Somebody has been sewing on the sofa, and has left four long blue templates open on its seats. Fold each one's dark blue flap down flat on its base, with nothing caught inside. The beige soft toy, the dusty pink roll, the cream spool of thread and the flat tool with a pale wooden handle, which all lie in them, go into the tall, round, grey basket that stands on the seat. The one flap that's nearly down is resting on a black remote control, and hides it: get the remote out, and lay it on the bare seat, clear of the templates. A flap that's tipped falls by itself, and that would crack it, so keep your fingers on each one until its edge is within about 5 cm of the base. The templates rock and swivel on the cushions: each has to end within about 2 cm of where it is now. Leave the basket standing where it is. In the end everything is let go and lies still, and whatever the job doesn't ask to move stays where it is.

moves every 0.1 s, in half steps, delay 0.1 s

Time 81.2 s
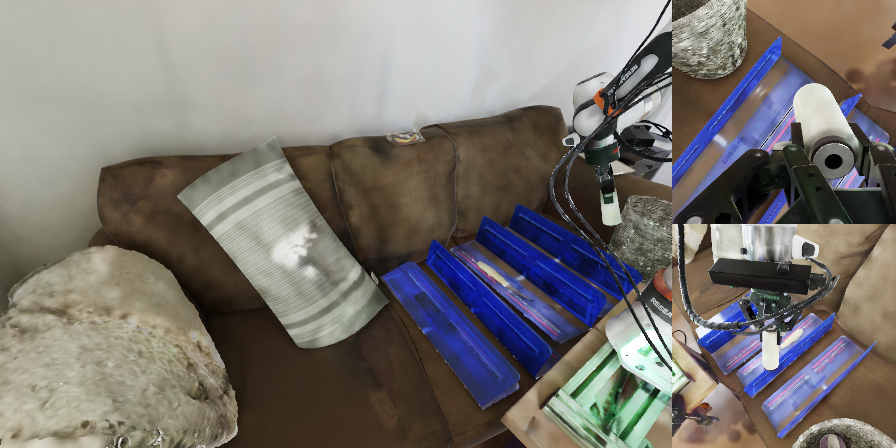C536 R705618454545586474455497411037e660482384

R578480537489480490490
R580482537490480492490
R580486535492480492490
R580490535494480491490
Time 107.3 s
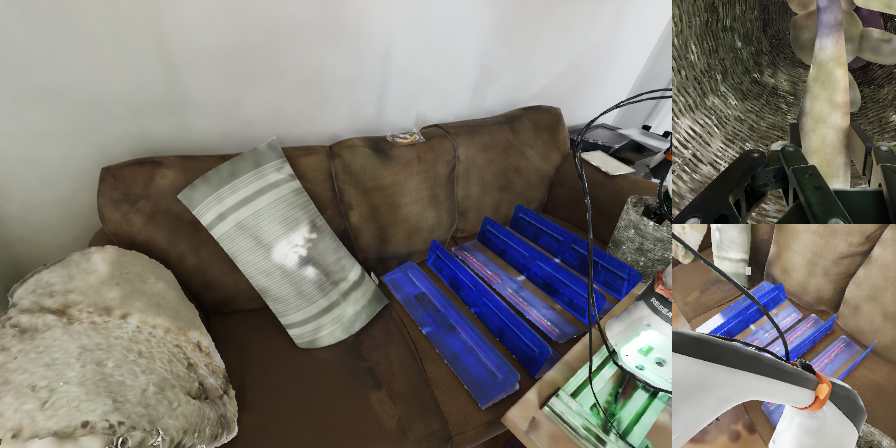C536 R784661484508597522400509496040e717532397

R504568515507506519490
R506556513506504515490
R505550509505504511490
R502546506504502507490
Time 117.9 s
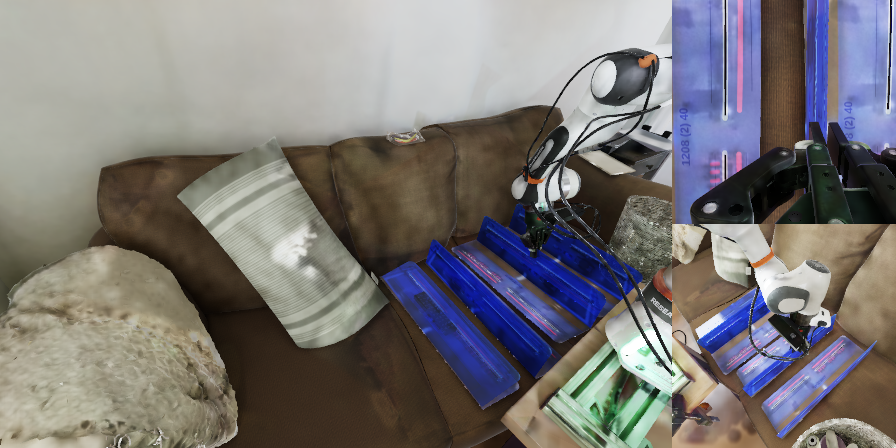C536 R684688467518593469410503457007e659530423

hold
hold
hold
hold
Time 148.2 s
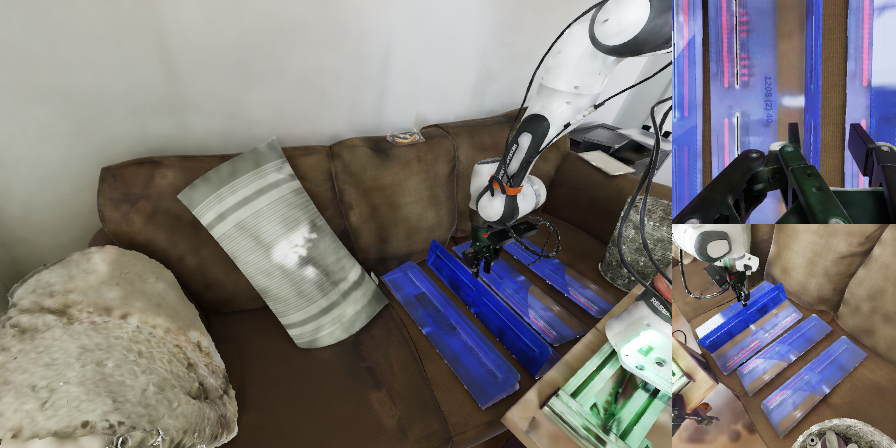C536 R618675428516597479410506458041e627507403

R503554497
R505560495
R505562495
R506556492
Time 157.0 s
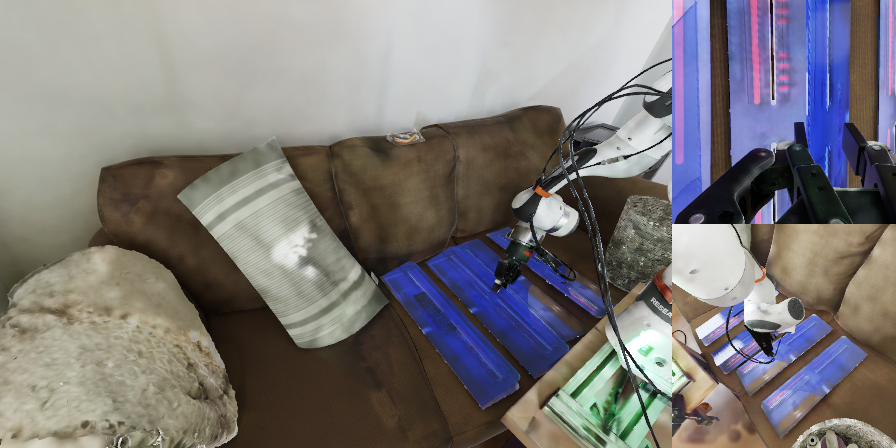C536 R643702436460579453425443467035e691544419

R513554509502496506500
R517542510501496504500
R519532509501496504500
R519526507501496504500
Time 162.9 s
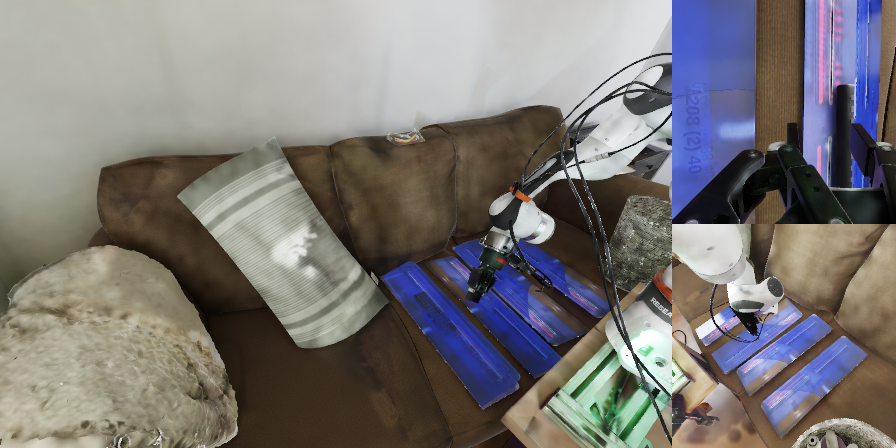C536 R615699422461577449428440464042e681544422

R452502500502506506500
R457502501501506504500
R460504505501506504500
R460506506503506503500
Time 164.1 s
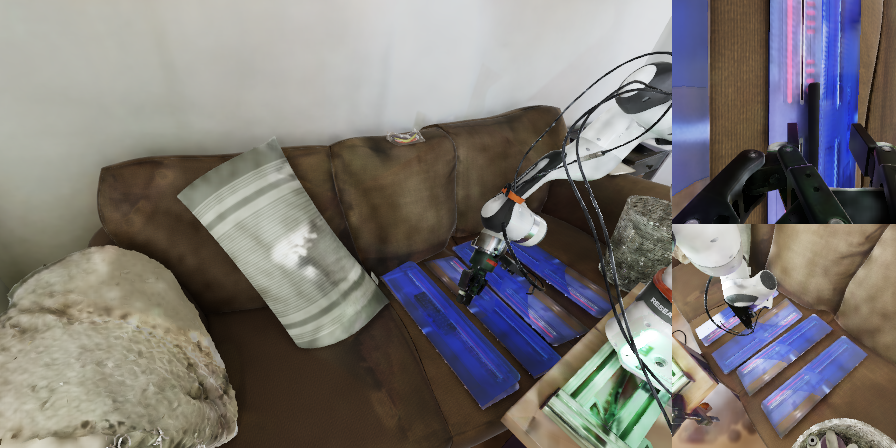C536 R607698418461576449429439464042e677544424

R478508512501506504500
R482506511501504504500
R488506509
R494506510
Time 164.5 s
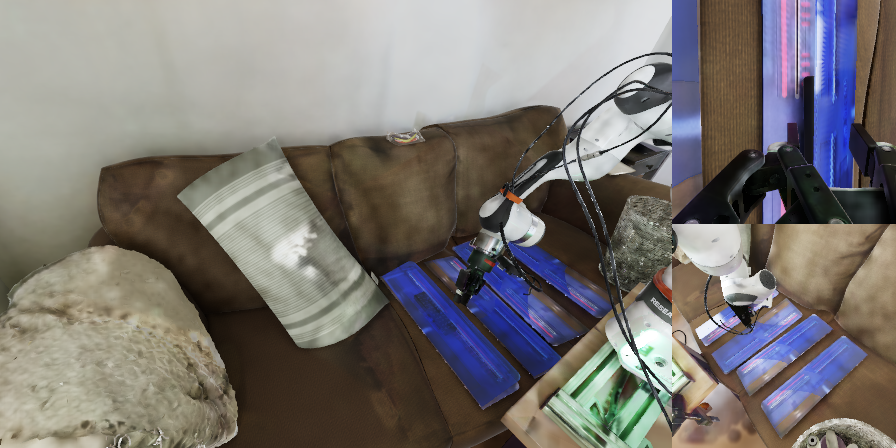C536 R605698419459576450429439466042e676545424

R498504507
R499502504
hold
hold
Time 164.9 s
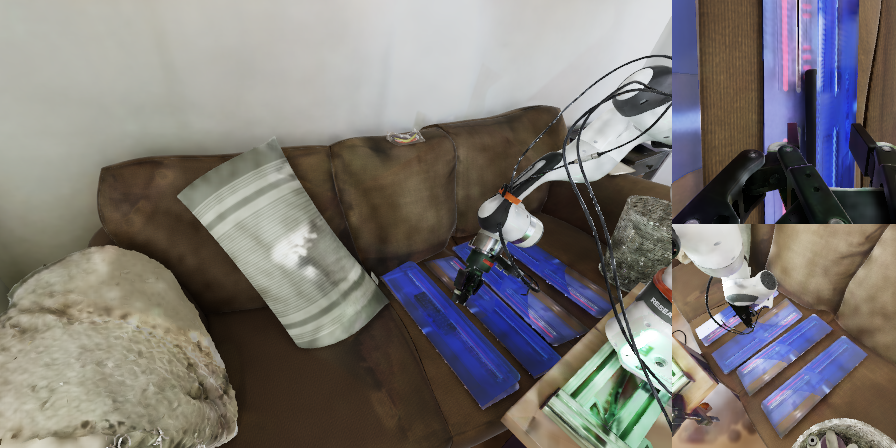C536 R604699420458576451428439466042e676546424

hold
hold
hold
hold
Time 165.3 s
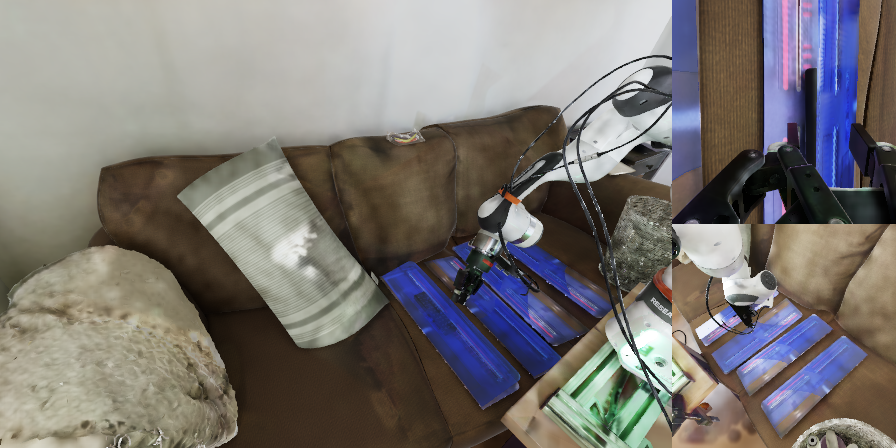C536 R604699420458576451429439466042e676546424

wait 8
R495508495
R488518493
R482528486
R475538484
R471544485
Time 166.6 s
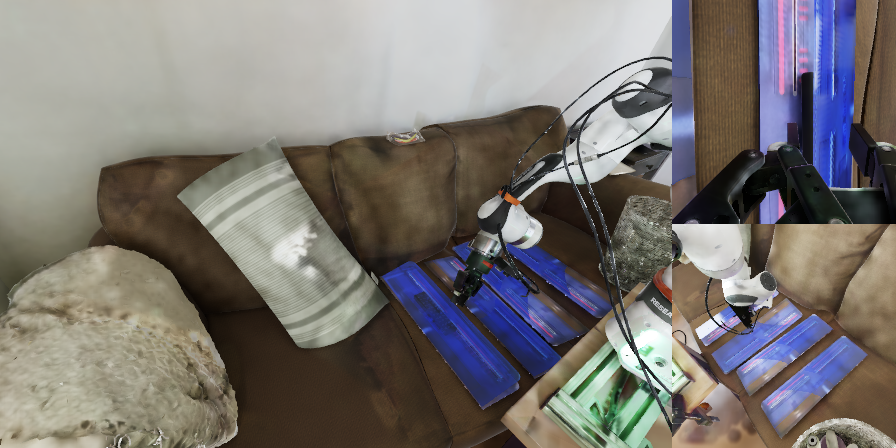C536 R603700418458575449429438466042e676548424

R470548487
R472546489
R477542490
R486532493
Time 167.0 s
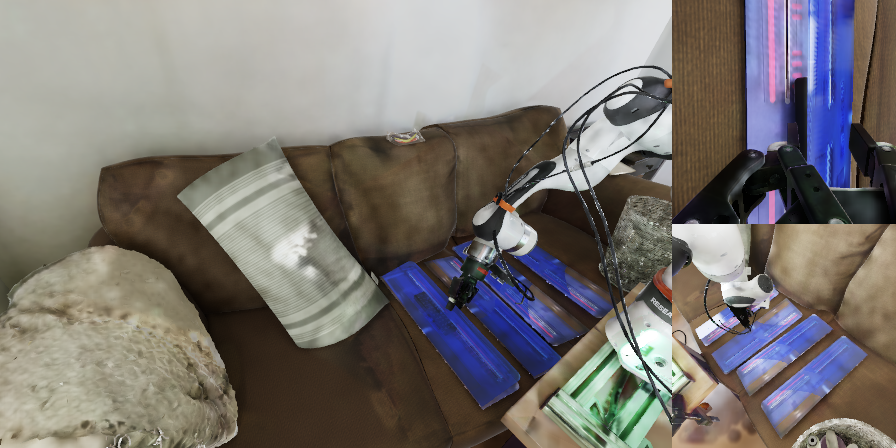C536 R599704415457574449430437467042e674552425

R493522498
R498502499
R498484501
R493468498
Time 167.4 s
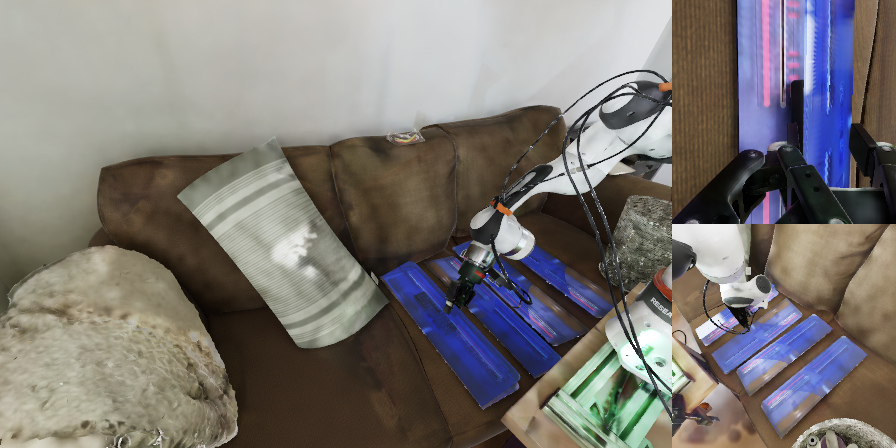C536 R597705413457574449431436466042e673554425

R490452494
R488444493503502495500
R485440492503502495500
R483446492503504495500
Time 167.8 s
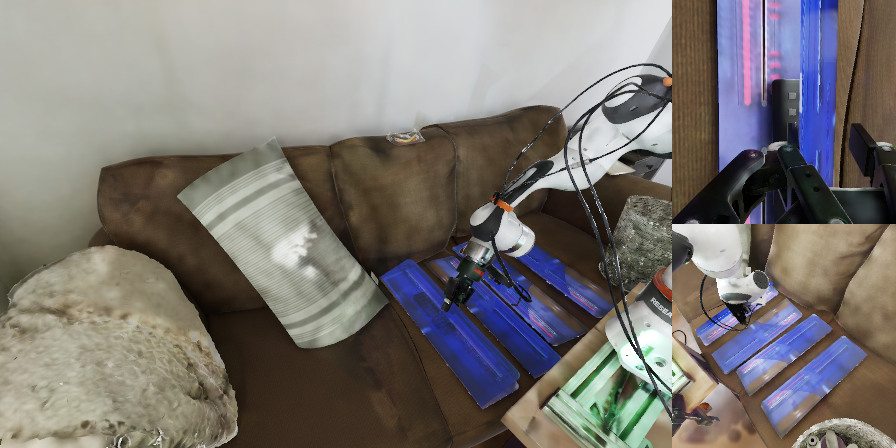C536 R594700412456574449431436466042e673550425

R481452493502504493500
R491466496502504493460
R498478501504502493460
R505488503504502493460
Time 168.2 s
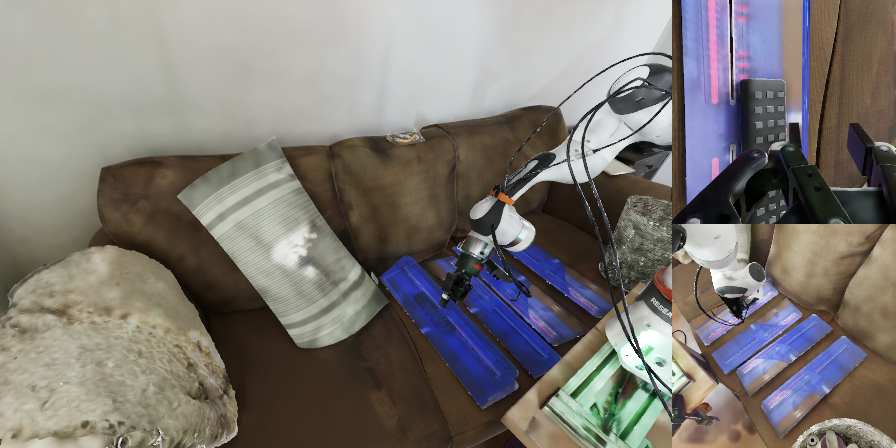C536 R590694411456574449432435466034e672546425

R507494502504504493471
R507496502502504493482
R507496502502502493492
R507496502502502493500
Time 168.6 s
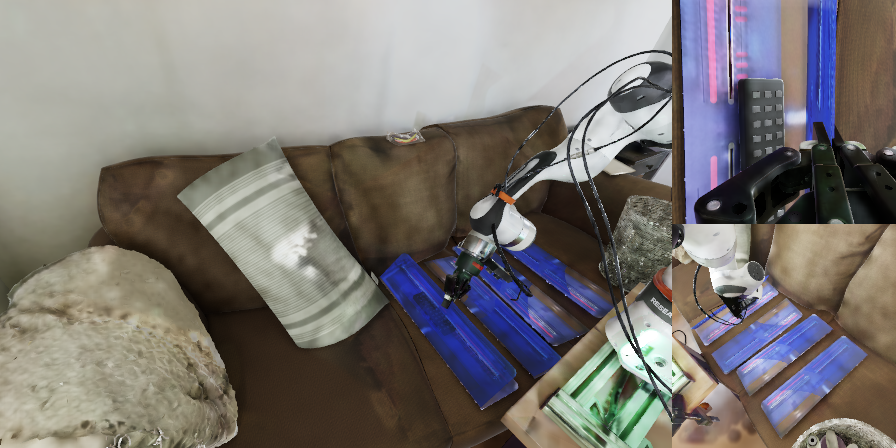C536 R590694411456574449431436466004e672545424

R507496502
R505498503
R504500501
R504502501
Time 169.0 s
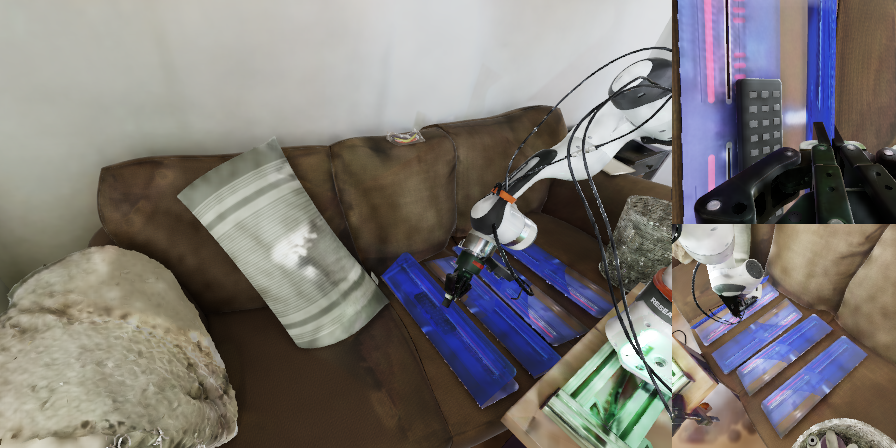C536 R591693411457575450429438467004e671543424

hold
hold
R497492497504500493496
R496482493508500485496
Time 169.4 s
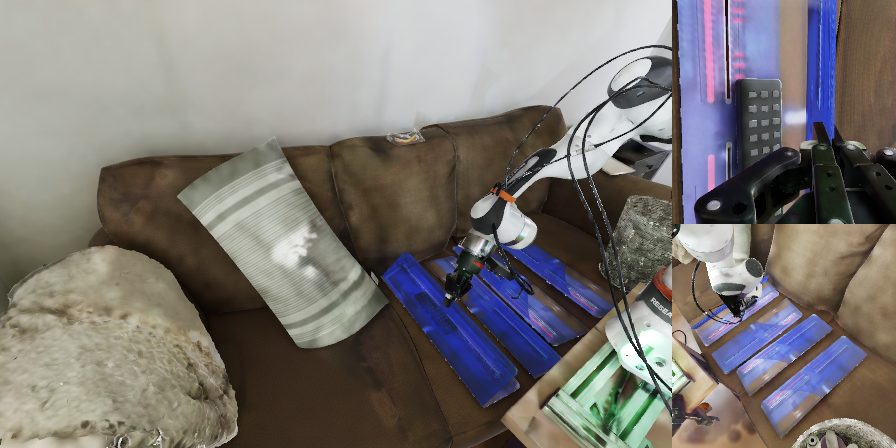C536 R591693411458576451429439466004e670542424

R491472488511500478496
R486466485512498474496
R482464486513498470496
R478464487515498469496
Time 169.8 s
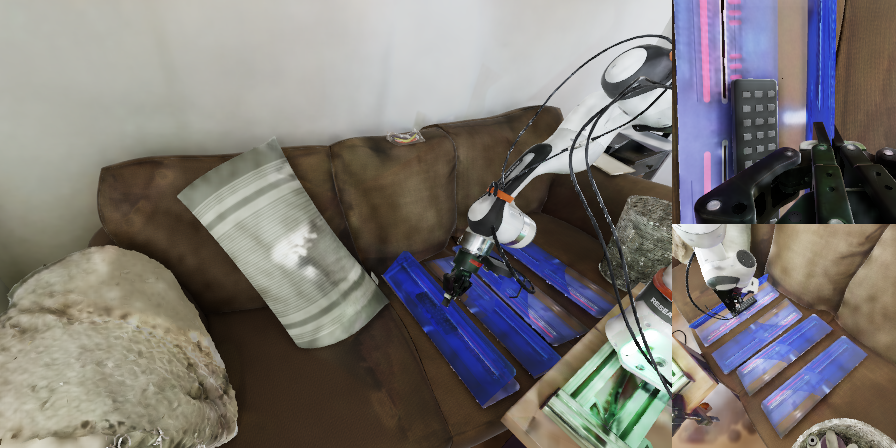C536 R589691410465582455423447464004e661536424

R476470488514498467496
R474474488514498467496
R474480488514498467496
R473484491514500467496
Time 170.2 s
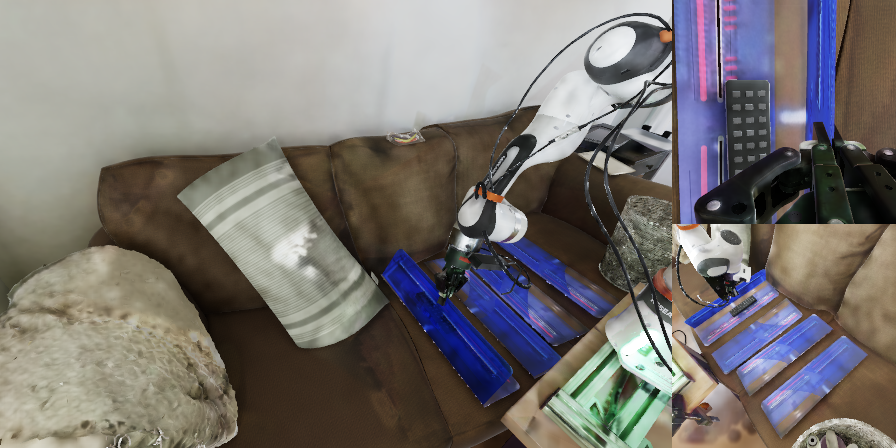C536 R585687408479590461416463460004e642526419

R472490489515500469496
R471492491516500469496
R469498492515500469496
R469502494515500469496
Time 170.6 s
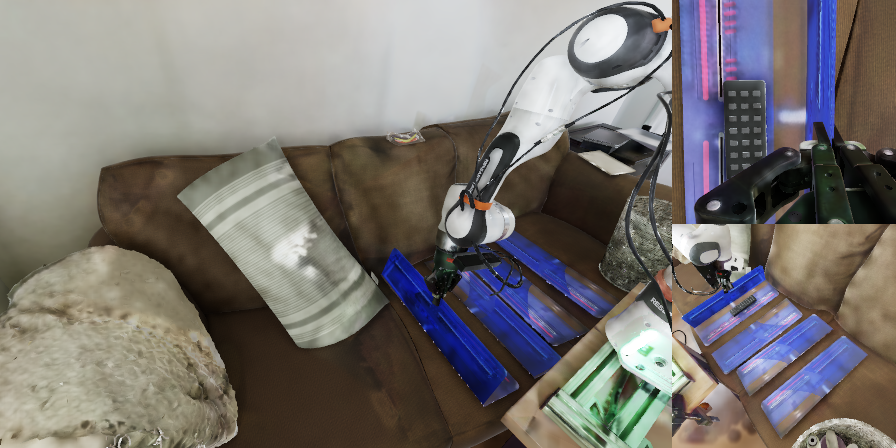C536 R580685406494595469412480458004e623520410

R477504498508500477496
R481508497506500478496
R485512500505500480496
R487514499505498480496
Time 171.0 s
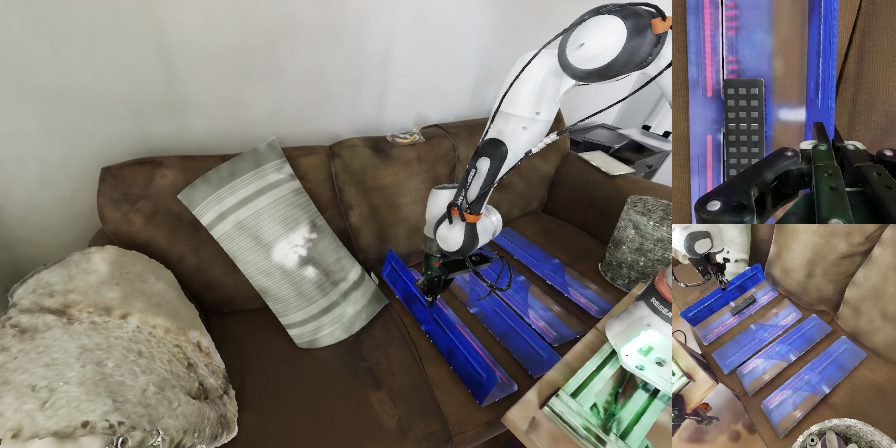C536 R576685404505597476410494457004e610517399

R492514502502498483496
R494512500502498483496
R493512498502498483496
R493512496504498482496
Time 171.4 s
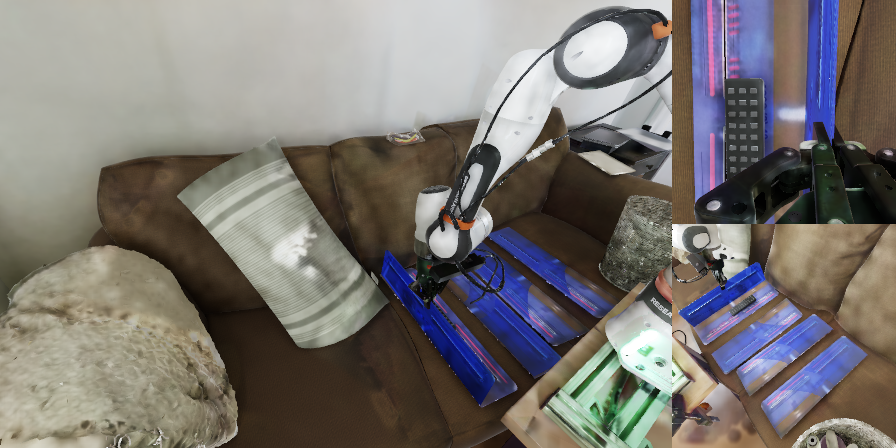C536 R574685403512597479410502457004e603517392

R495512495504498482496
R499514496501498487496
R504514499499498490496
R511514501498498492496
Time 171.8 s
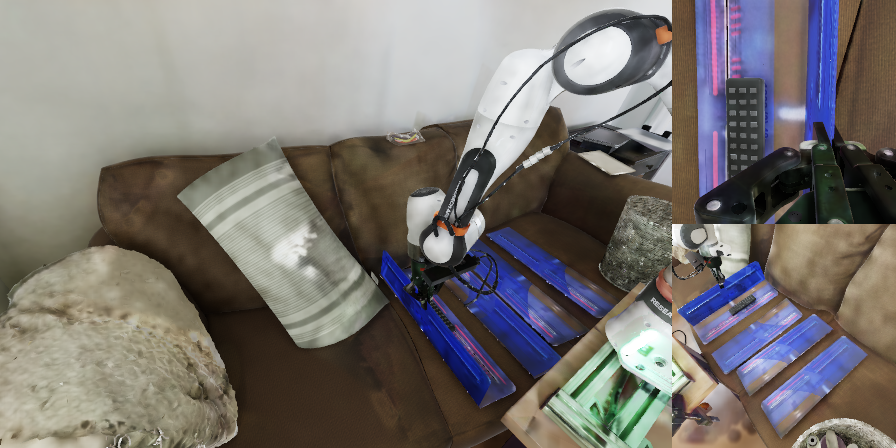C536 R572685402517597482410508458004e599517387

R513516503496498493496
R514516505496498493496
R513516503496498493496
R513516501497498495496
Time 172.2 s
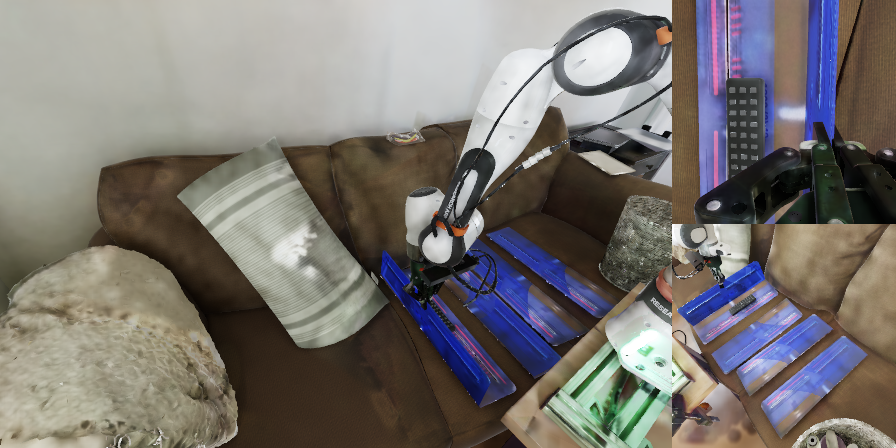C536 R572685402518597482410509458004e599518387

R508516500
R506514498
R503510497
R501504498
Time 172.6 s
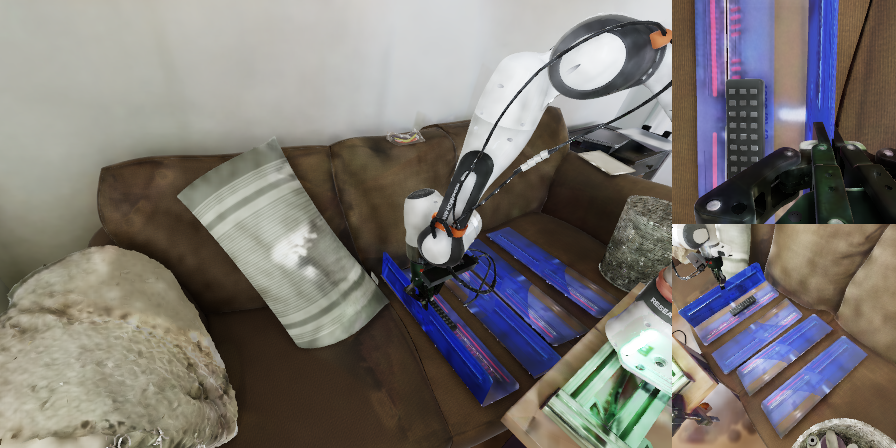C536 R573686403520596481410511457004e599519388

hold
R497496497
R497496495
R497496495
R497496497
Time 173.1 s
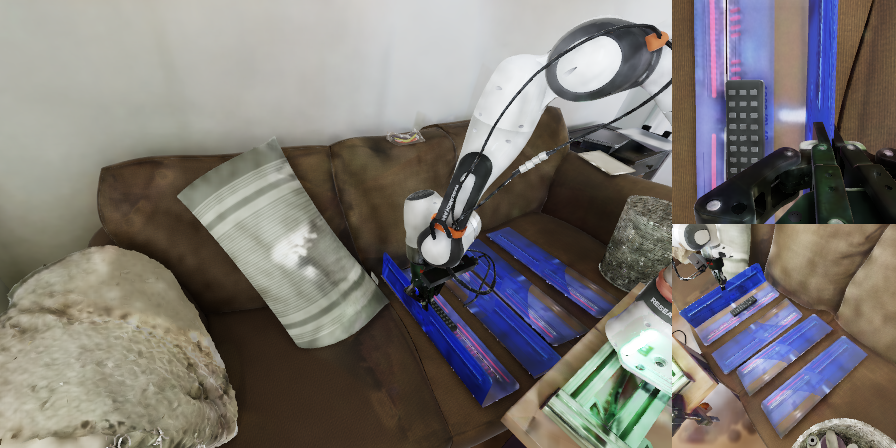C536 R573687403521596481410511457004e599520388

R499496496
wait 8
R504500501499500504496
R509502504496500507496
R509502504498500507496
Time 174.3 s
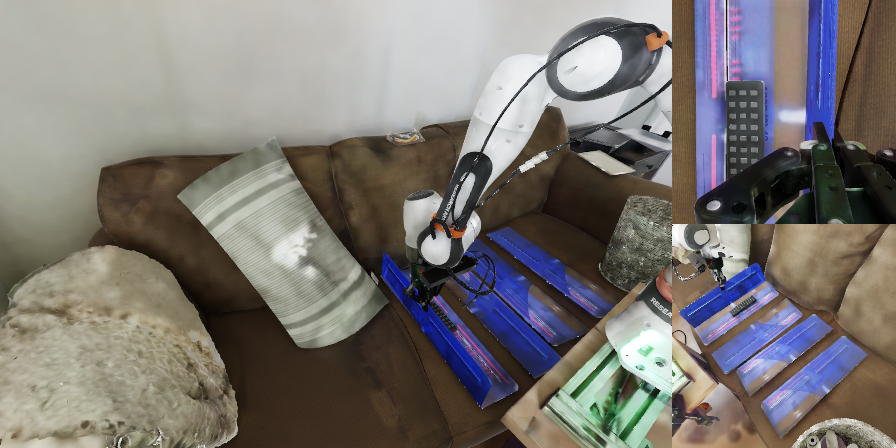C536 R573687402520596480410510457004e599520389

R507504504498498507496
R505502503499498504531
R500502500501496504531
R499502498501496504530
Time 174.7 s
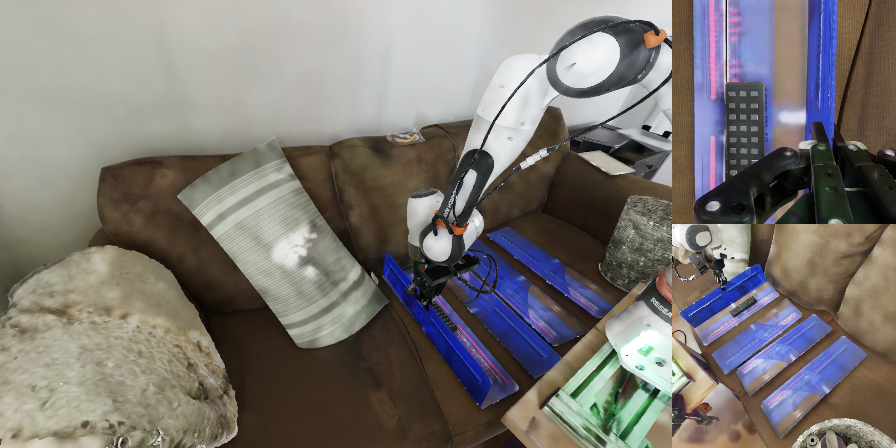C536 R574687403518596478410508458010e601520391

R499502498501496504519
R500504500501496502510
hold
hold
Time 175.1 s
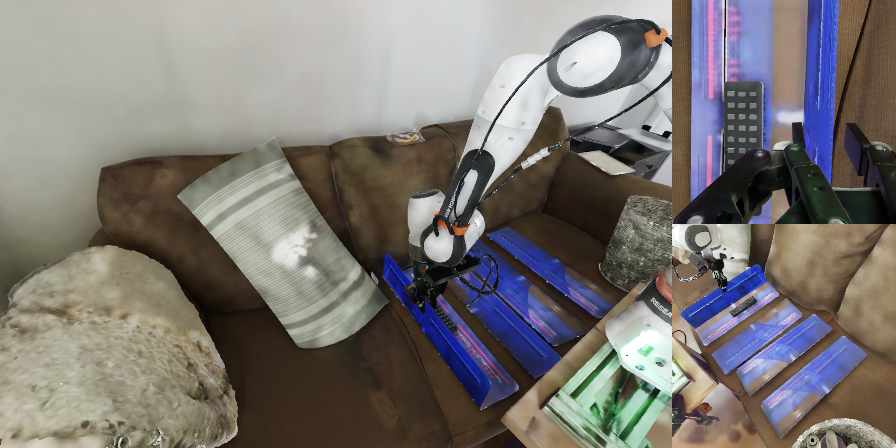C536 R574687402518596479410507457035e601519391

hold
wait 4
R501482502
R501460502
R504438515501502502500
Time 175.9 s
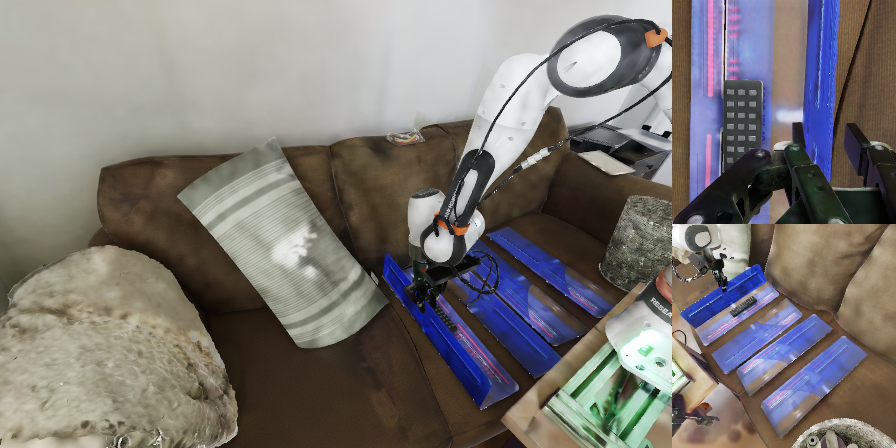C536 R574687403517596479410507456035e601519391

R511418526501502504500
R528430544498502509510
R546450556497504511510
R556474564495504512515
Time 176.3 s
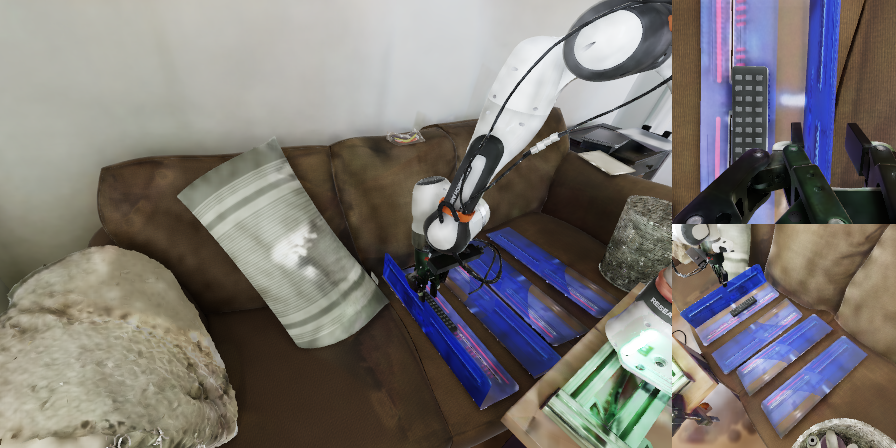C536 R574679408514597481410504456041e605513391

R554494564495504514506
R545512560496504516512
R533524555496504518506
R524542543496504518511
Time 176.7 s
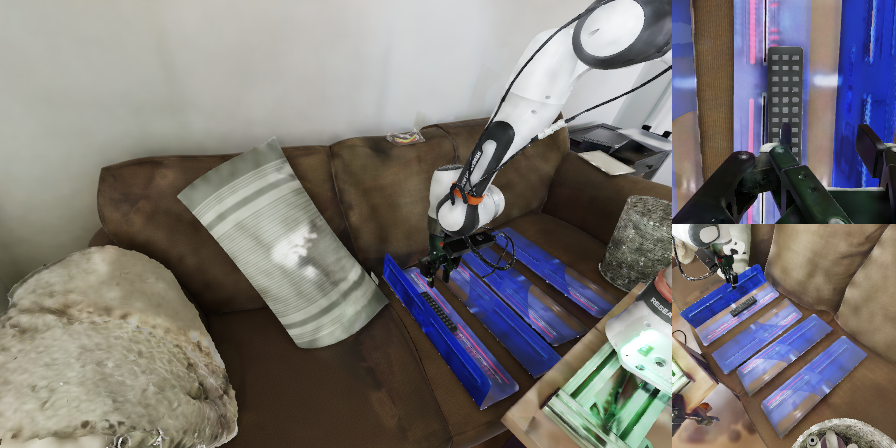C536 R584678419508598480409499458054e614511398

R515556533496504516506
R504554522497502511500
R495556514496502507500
R488552509498502507500
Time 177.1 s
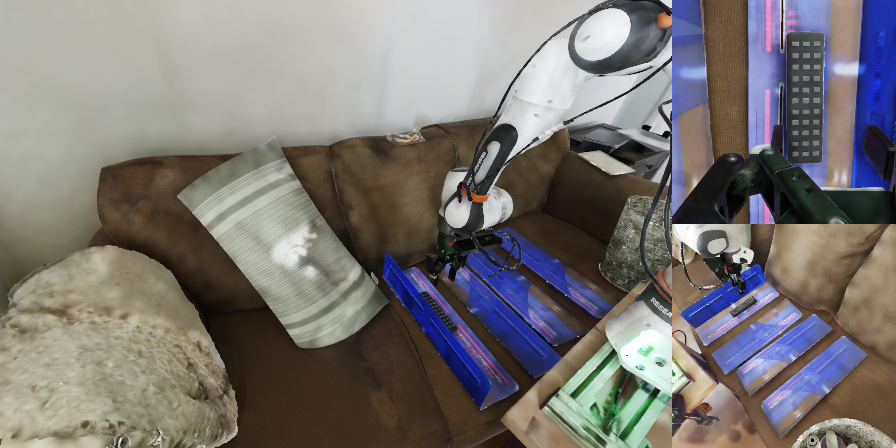C536 R589682424502598479409493459062e620515405

R485548506
R487542506
R489536505
R491532505
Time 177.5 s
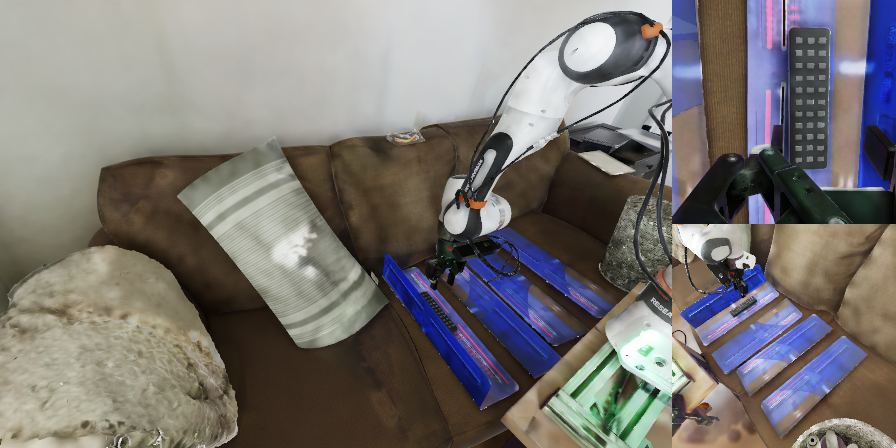C536 R590688424501598478409492458062e620520408

R492530502
R494530500
R494530500
R492526500
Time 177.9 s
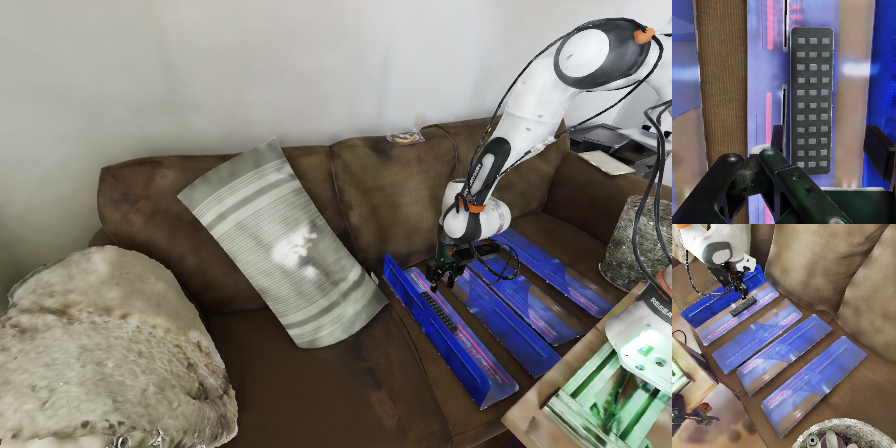C536 R590690424501598478409491459062e620522409

R490520503
R491516505
R489512507
R489512507
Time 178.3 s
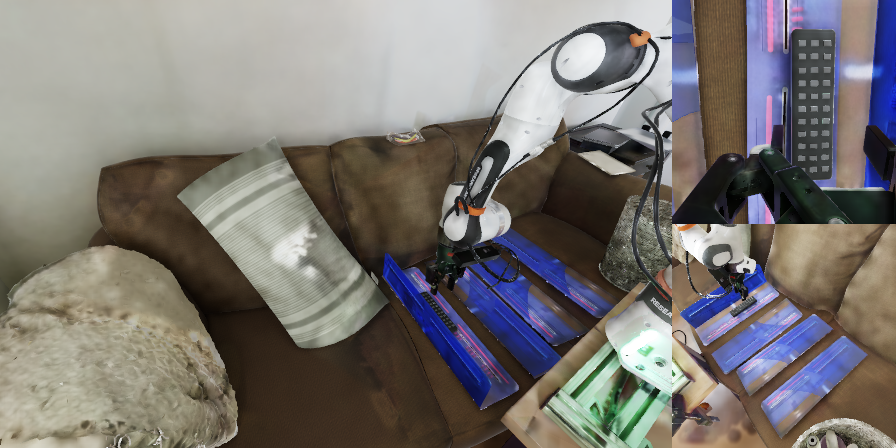C536 R590692423501598478409491459062e620523410

R489512505
R490512503
R494510502
R496506501
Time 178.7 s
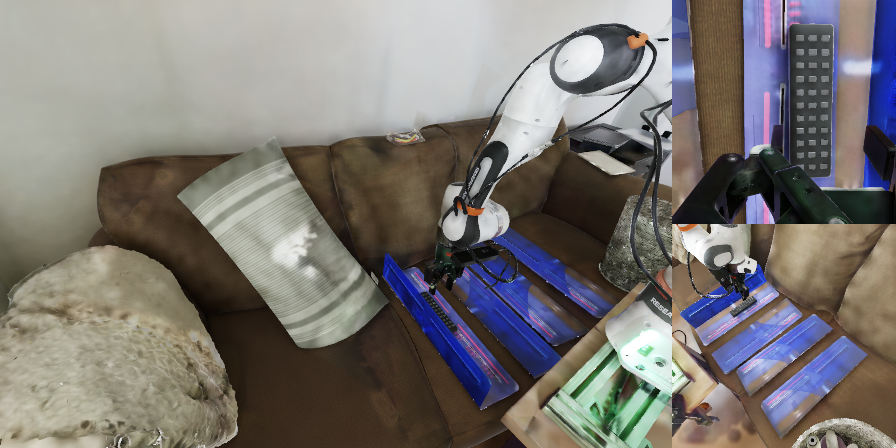C536 R589693424500598478409490459062e620524410

hold
hold
R499496498
R501496498
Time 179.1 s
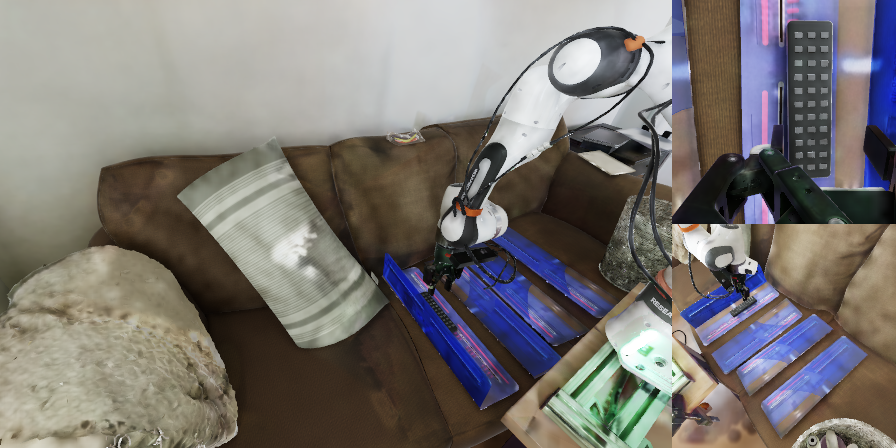C536 R589693424499597478409490459062e620526411

R501496498
R504496499
R504496499
R504496499
R504496499
R504496499
R504496499
R504496499
R504496499
R504496499
R502496499
R502496499
R502496499
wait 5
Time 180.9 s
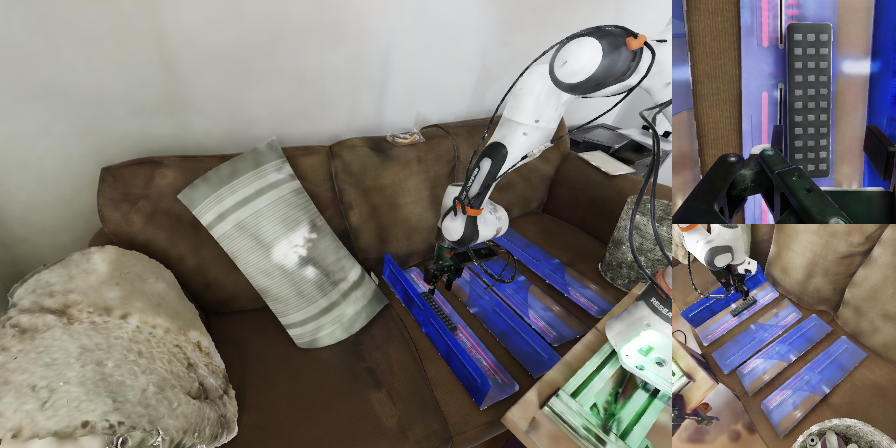C536 R589693424499597478409490459062e620525411

hold
R498520499501502498500
R495540497505502495500
R494562493505502495500
R489582490505502495500
R486590493506504498500
R486592495506504498500
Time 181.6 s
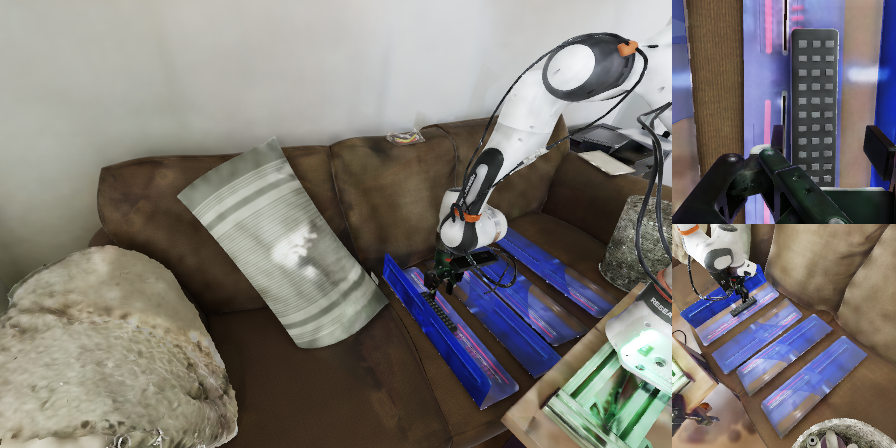C536 R590697422502598478409492459062e617528410

R489586499506504500500
R490576501504504501500
R492568500504504501500
R493562498504504501500
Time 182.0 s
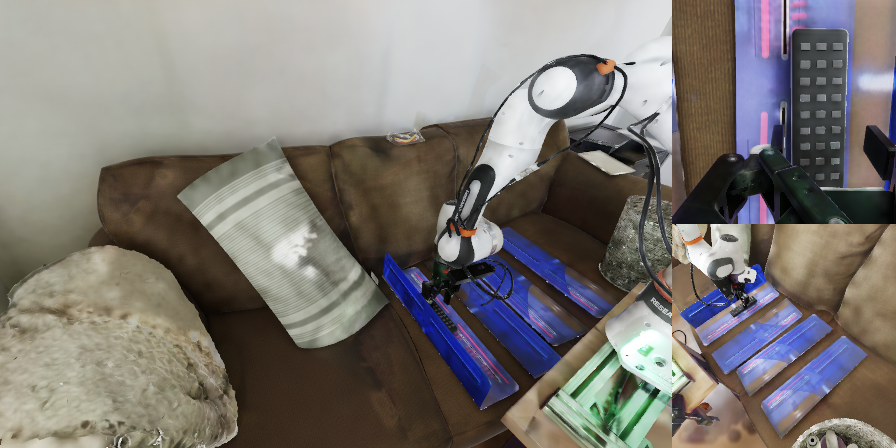C536 R590706420502598479409493459062e615536411

R493548498504504501500
R493536498
R492528500504504501460
R490524503504504501460
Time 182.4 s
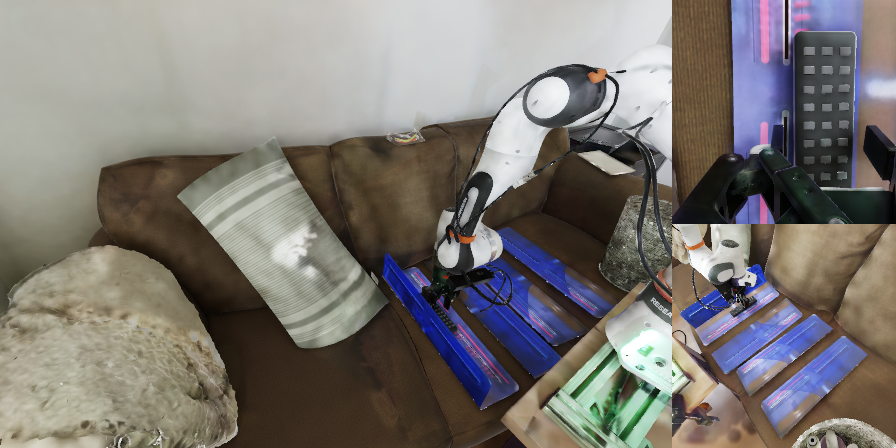C536 R591709419502598479409493459061e614540412

R491522505504504499460
R490522503504504499460
R490522503504504499461
R490522501502502501471
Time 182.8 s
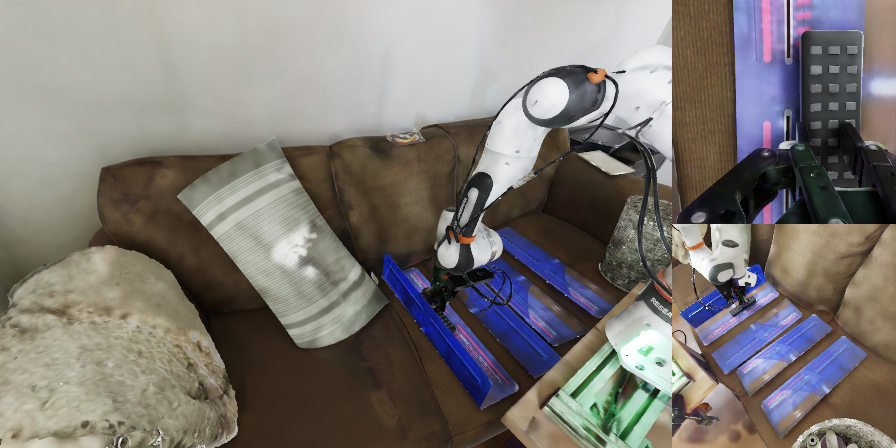C536 R591709420502598479409493460023e614540412

R493520498502502499482e494520500
R500500500500500500500
R500500500500500500507
R500500500500500500507
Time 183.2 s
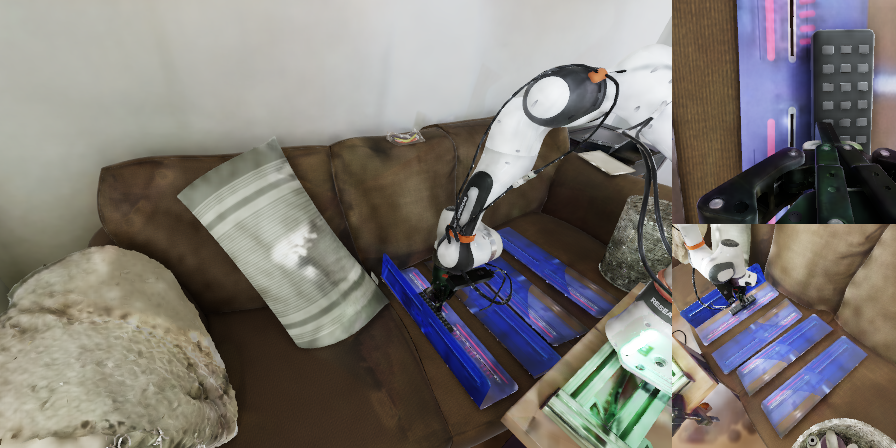C536 R591709420502598479409493460001e614540412

R500500500500500500506
hold
hold
hold
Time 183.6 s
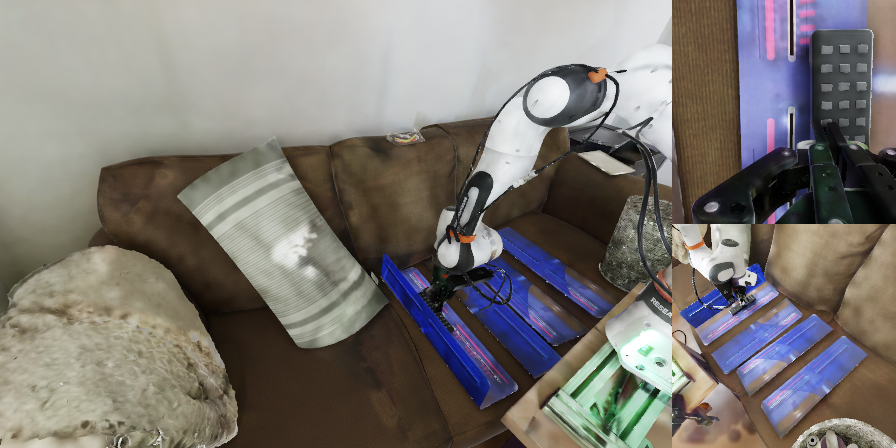C536 R590709420502598480409493460007e614539412

hold
hold
hold
hold
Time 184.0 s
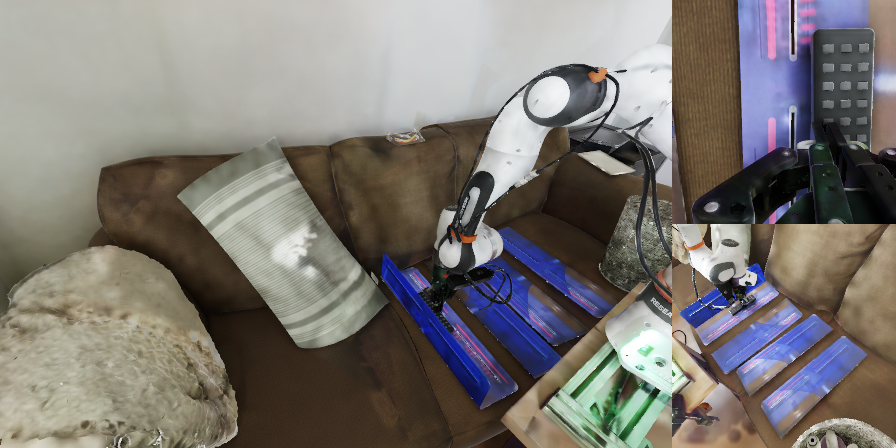C536 R591709420502598480409493460007e615539412

hold
hold
R499492496500500500511
R498484494501500502511
R490484492499500502533
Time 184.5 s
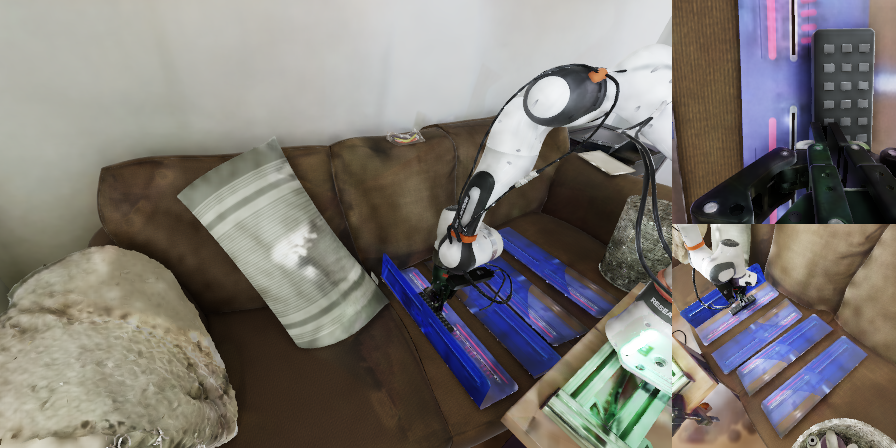C536 R591709420502598480409493460013e615539412

R479482491499502504524
R473486493499502504540
R476492494499502504537
R481498497501502504526
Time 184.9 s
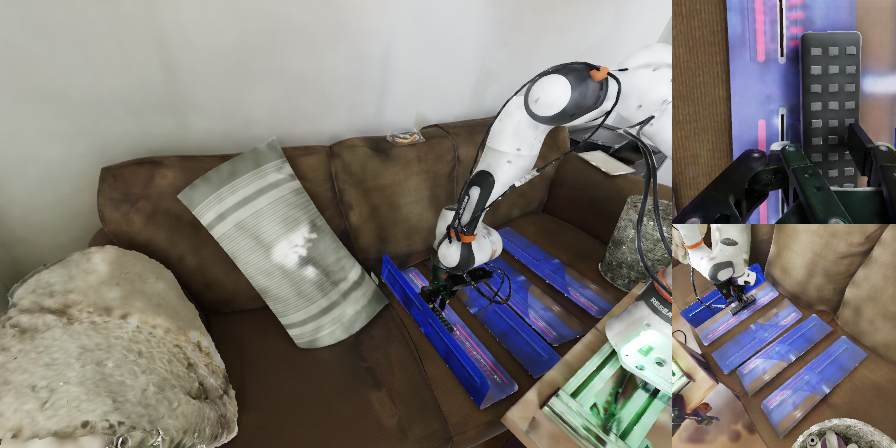C536 R588708419501598479409492460044e615539412

R486504502501502504517
R491514505501502502507
R491520506
R491522506
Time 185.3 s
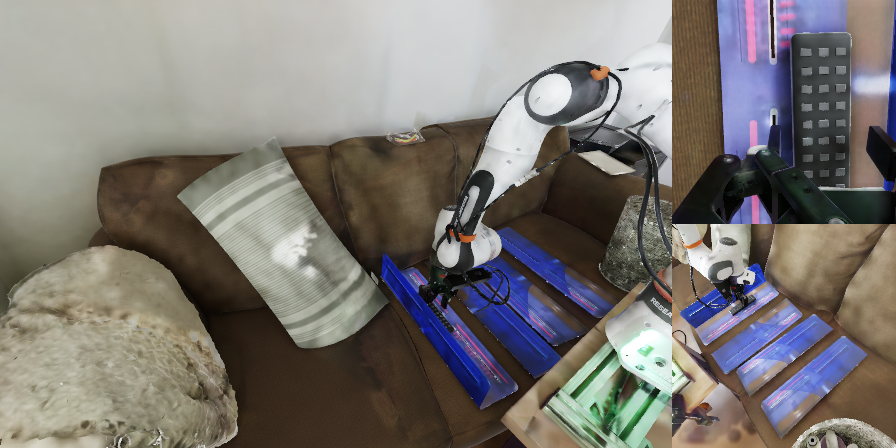C536 R587708418500598479409491460066e615539412

R493528506
R493530506
R495532505
R495530505
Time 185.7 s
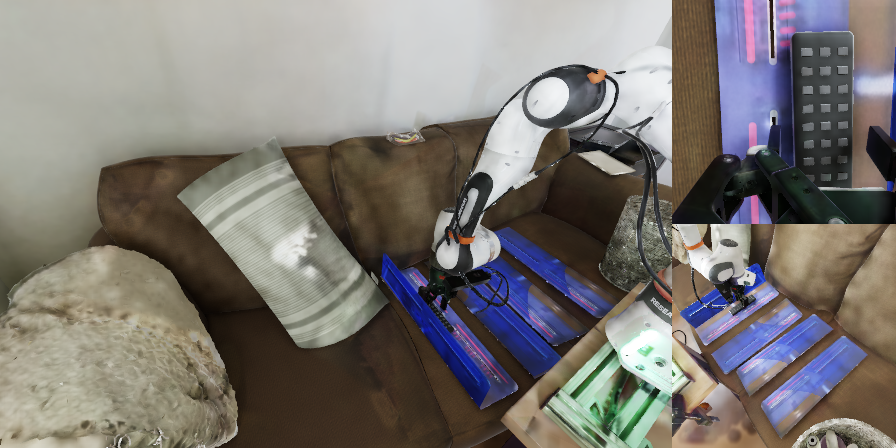C536 R587710418500598478409491461066e615541412

R497528505
R495522505
R494518508
R494514508
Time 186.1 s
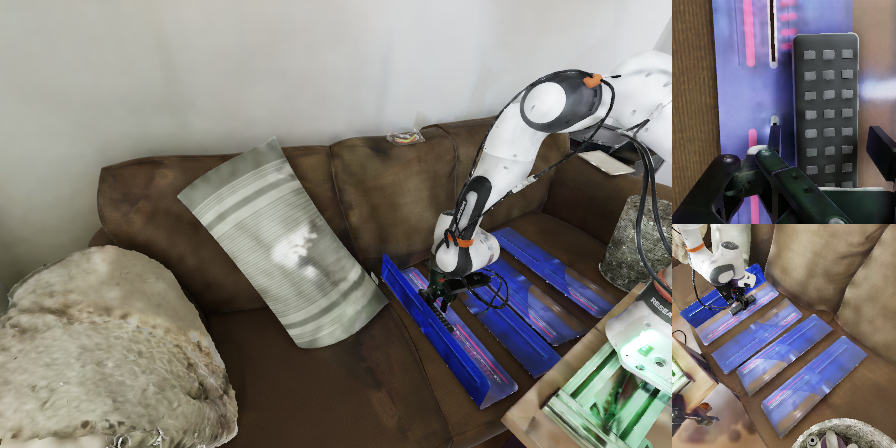C536 R588712418500598478408491461066e614543412

R494514510
R494512508
R494512508
R496512507
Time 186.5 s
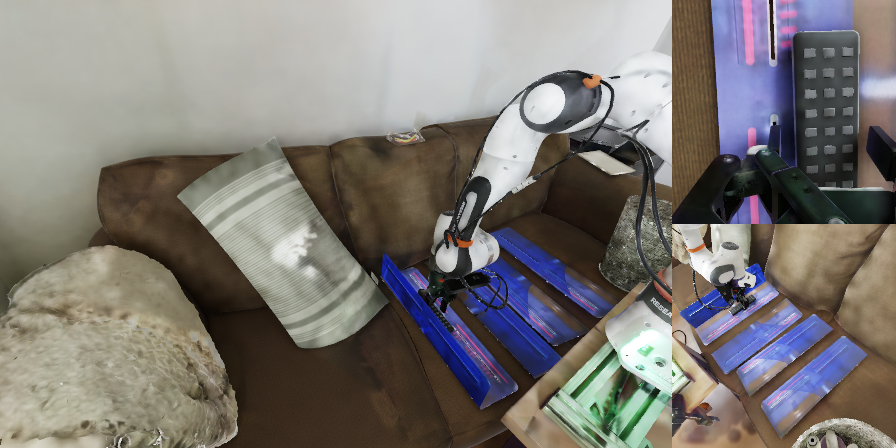C536 R587712418500598478408491461066e614543412

R497510505
R499506502
hold
hold
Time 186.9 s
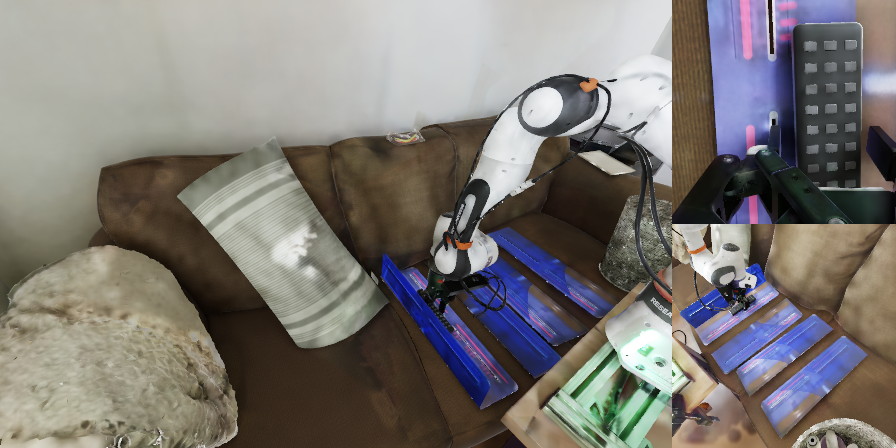C536 R587714419499598479408491461066e614545412

hold
hold
hold
hold
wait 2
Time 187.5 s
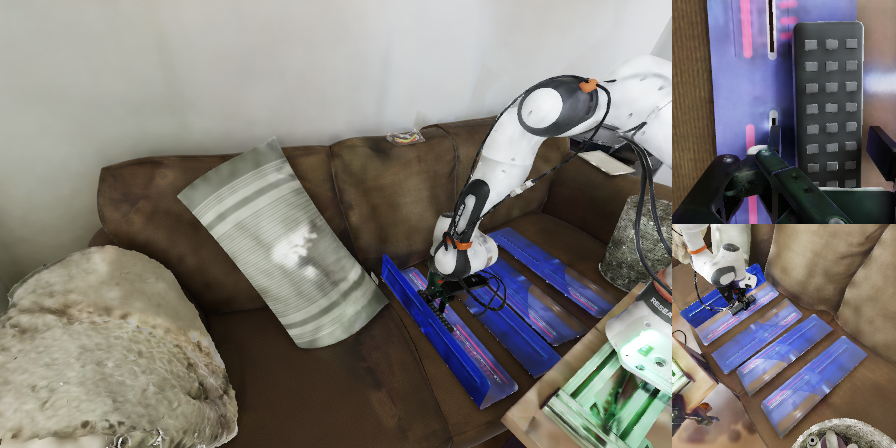C536 R587714419499598479408491461066e614545413

hold
hold
hold
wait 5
R499494498500498500489
